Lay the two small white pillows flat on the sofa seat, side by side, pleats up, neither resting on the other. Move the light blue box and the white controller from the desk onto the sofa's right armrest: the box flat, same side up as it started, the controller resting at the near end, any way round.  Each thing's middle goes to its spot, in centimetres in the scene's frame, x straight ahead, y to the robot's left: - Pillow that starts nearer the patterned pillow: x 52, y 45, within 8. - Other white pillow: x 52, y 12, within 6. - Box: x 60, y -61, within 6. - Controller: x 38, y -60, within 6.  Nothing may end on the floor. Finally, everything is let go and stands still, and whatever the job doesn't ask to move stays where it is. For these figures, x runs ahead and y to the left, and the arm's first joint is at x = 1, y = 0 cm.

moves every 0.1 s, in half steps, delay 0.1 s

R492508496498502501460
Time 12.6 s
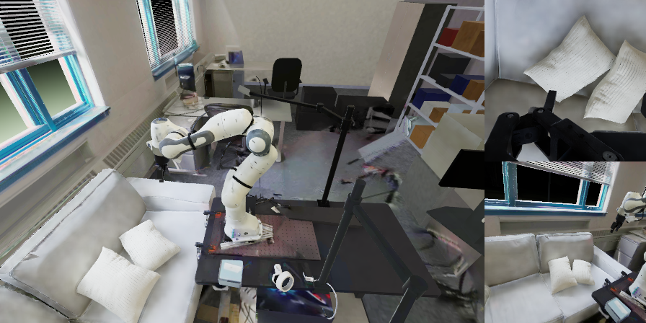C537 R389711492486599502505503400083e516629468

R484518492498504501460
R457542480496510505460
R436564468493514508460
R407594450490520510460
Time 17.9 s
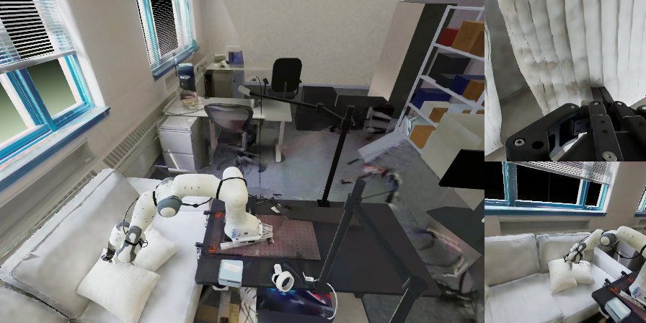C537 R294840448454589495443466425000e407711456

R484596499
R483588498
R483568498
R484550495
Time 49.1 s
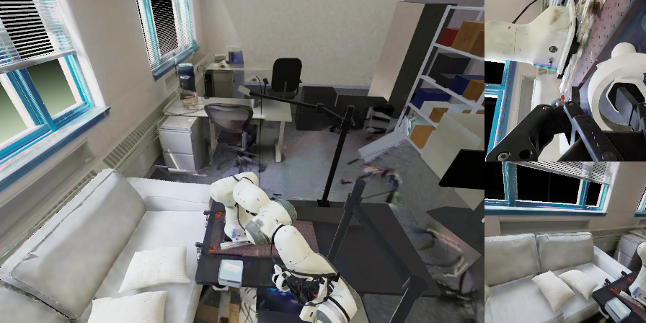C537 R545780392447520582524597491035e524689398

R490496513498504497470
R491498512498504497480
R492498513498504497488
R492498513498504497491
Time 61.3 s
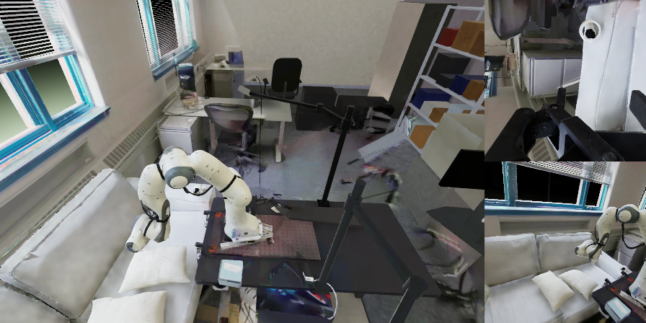C537 R375784491513537592498593463065e426655445

R525454308503508500500
R524458306503508500500
R526462305503508500500
R530470304503508500500
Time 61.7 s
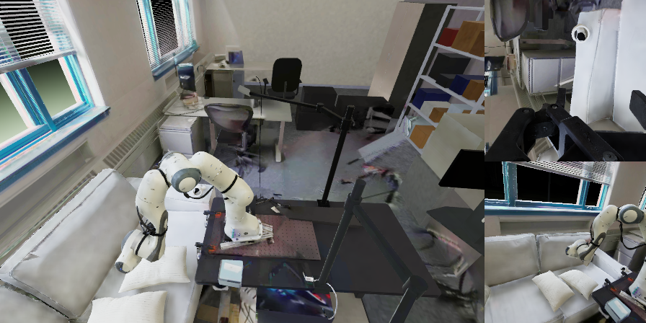C537 R378777460513538592497592462065e431655436

R536476305504510499500
R547482307506510501500
R556488305506510501500e519572406
R574494309505510504500e525576404
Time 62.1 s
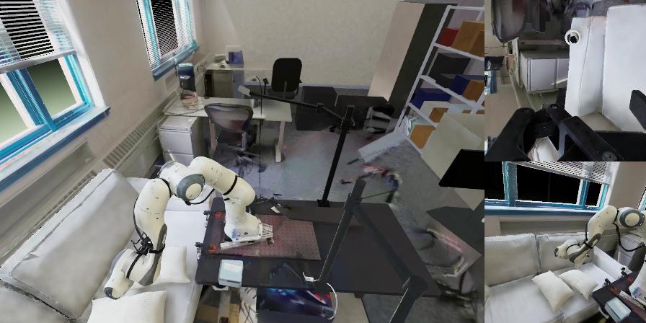C537 R382771431513539591497592461065e434659426

R588498311505510504500
R611504321506510505500
R629508332507510502500
R651516358507510502500
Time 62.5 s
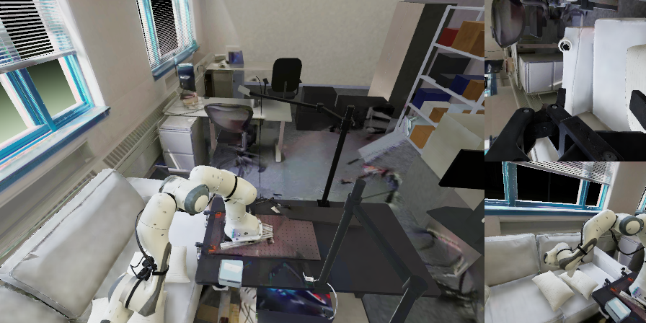C537 R395770403513539591496592461065e439667414

R670524379507508502500
R683530404507508502500
R692530423507508502500
R697530436508508504500
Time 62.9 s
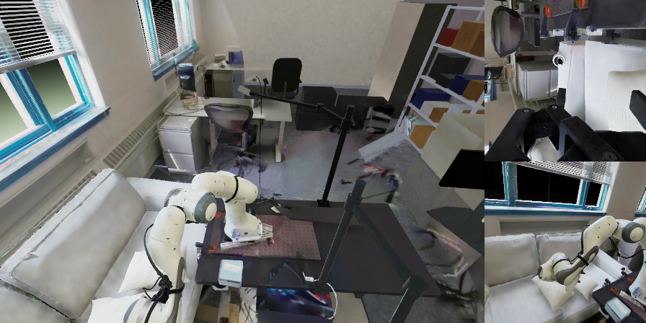C537 R419774384514540591497592461065e446673406

R699528445508506504500
R698528461514502505500
R696530475517500502500
R679530495522498503500
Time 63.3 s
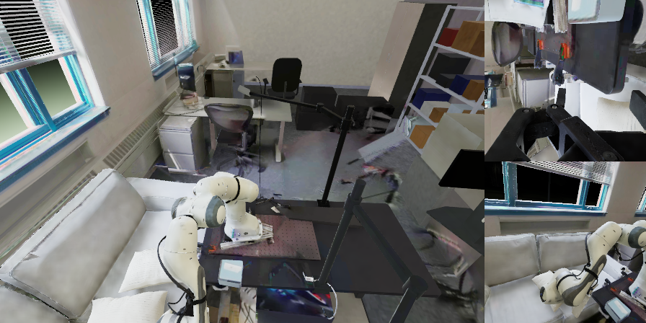C537 R448779375514538591497592462065e455676400

R661530511525496504500e573548457
R630526517524496505500e565546463
R609520518522496503500
R575510513518500504500
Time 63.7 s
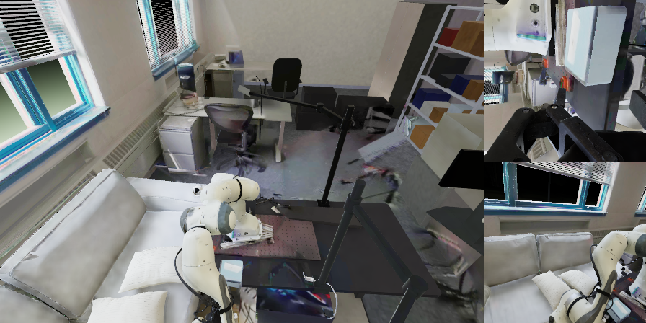C537 R472784375509531595500595469065e464681394

R554504509514502505500
R532498503511504504500
R521494502509506506500
R517492500509506506500
